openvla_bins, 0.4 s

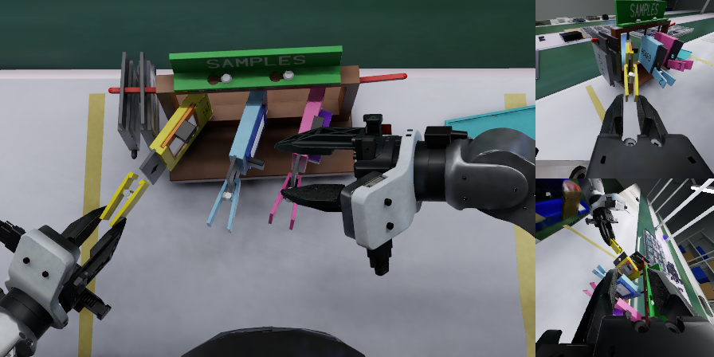R 20 -6 674, -94 -2 34, -14 -89 -43, 39. L -151 40 768, 54 -67 51, 82 56 -13, 16. Camera 847, -1 -22 -98

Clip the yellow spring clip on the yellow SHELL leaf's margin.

128 128 128 128 128 128 124 132 121 130 129 128 129 0
